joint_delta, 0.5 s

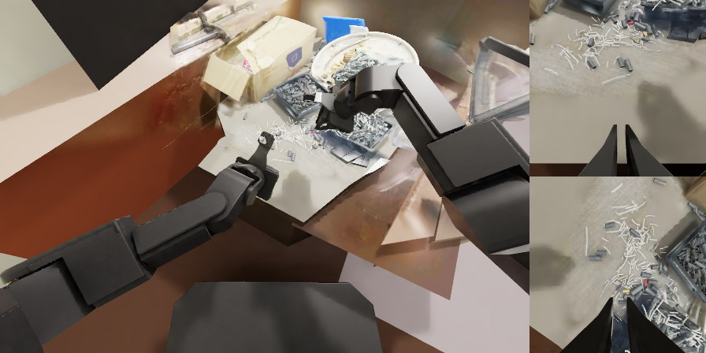R joints -42 18 30 -63 -17 64 54, 646 -117 136, 25 39 -89, 97 -15 21, 13. L joints 22 -22 -62 97 30 30 -43, 528 22 92, 63 -35 -69, -49 -87 0, 8. Torso joints 180. Base. Camera 217 25 602, 50 0 -86, 1 -100 0

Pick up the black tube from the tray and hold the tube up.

R500500500500500500500501 L500500500500500500500501 B519484516
